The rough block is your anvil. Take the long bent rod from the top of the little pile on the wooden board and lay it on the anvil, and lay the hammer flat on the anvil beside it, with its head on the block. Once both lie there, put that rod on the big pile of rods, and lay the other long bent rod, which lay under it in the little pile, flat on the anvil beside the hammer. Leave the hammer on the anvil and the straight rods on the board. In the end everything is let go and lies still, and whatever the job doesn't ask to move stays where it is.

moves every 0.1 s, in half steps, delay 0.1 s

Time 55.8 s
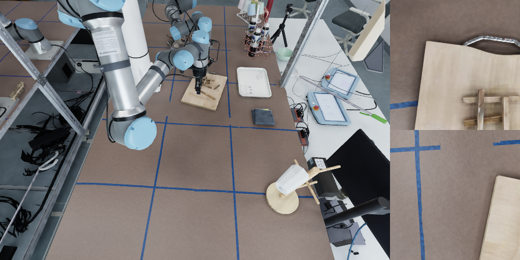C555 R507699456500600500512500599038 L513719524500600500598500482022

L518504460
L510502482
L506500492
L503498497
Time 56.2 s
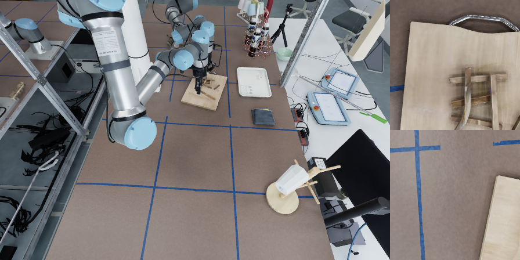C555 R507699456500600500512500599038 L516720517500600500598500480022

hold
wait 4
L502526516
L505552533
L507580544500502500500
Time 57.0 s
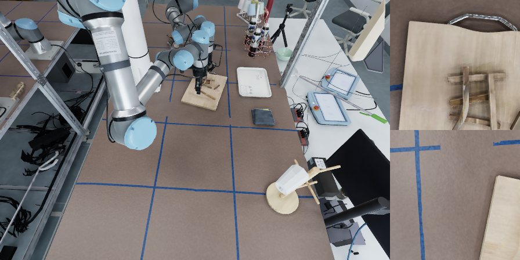C555 R507699456500600500512500599038 L516720517500600500598500479022

L509600554
L507602544
L503598532
L500580520
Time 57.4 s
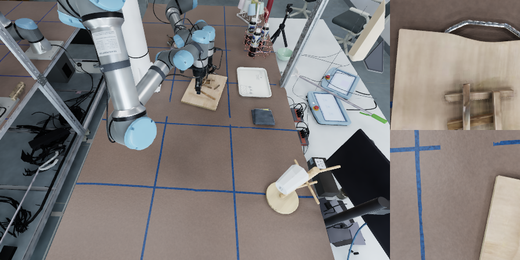C555 R507699456500600500512500599038 L518731522500600500598500479022

L497564512
L497542507
L496528505
L497516503500502500478
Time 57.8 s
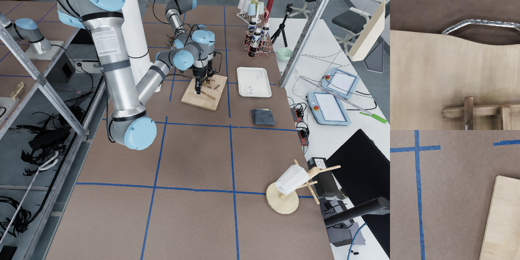C555 R507699456500600500512500599038 L518737524500600500598500479022

L497510501500502500478
L497508501500502500478
L497506501
L497504501500500500490
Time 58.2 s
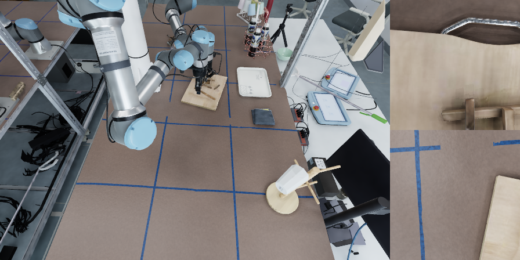C555 R507699456500600500512500599038 L518738524500600500598499478009

L497504501502500501492
L497504503502500501492
L497504503502500501492
L497502503
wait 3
L496468505
L494434508
L479406548500526500492
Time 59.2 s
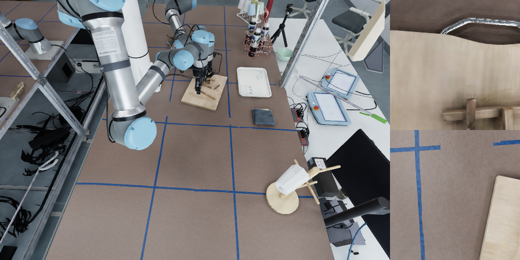C555 R507699456500600500512500599038 L517738524500600500597500478008

L466384583500550500492
L449386631500580500492
L434392665500600500492
L424398687500614500492
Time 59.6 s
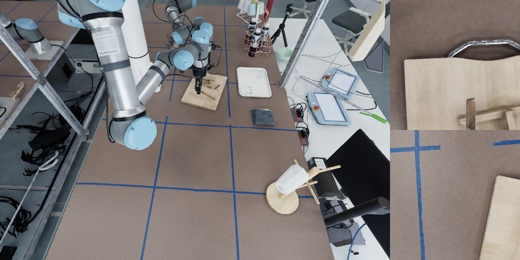C555 R507699456500600500512500599038 L514726532500600500592500461008

L418402702499620502492
L416408708499624502492
L414412711500626500492
L412426715500626500492
